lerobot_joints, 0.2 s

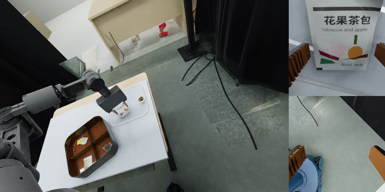R joints -81 2 112 -75 124 25, 372 -490 445, 47 1 -89, 1 -100 -1, 68. L joints -13 13 -93 -84 69 -83, 452 572 34, 0 0 -100, 91 -42 0, 68. Base. Head 38 59. Camera 293 29 644, 35 56 -75, 51 -79 -35
{"right_j1.pos": -80.6, "right_j2.pos": 2.1, "right_j3.pos": 112.0, "right_j4.pos": -74.8, "right_j5.pos": 124.5, "right_j6.pos": 24.6, "right_grip.pos": 100, "left_j1.pos": -12.8, "left_j2.pos": 13.5, "left_j3.pos": -93.0, "left_j4.pos": -83.6, "left_j5.pos": 69.5, "left_j6.pos": -83.1, "left_grip.pos": 100, "forward.pos": 0.0, "left.pos": 0.0, "turn_left.pos": 0.0, "pan.pos": 37.9, "tilt.pos": 59.2}

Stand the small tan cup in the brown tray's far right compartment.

{"right_j1.pos": -80.6, "right_j2.pos": 2.1, "right_j3.pos": 112.0, "right_j4.pos": -74.8, "right_j5.pos": 124.5, "right_j6.pos": 24.6, "right_grip.pos": 100, "left_j1.pos": -14.6, "left_j2.pos": 12.5, "left_j3.pos": -94.2, "left_j4.pos": -84.1, "left_j5.pos": 71.2, "left_j6.pos": -83.1, "left_grip.pos": 99, "forward.pos": 0.0, "left.pos": 0.0, "turn_left.pos": 0.0, "pan.pos": 37.8, "tilt.pos": 59.2}
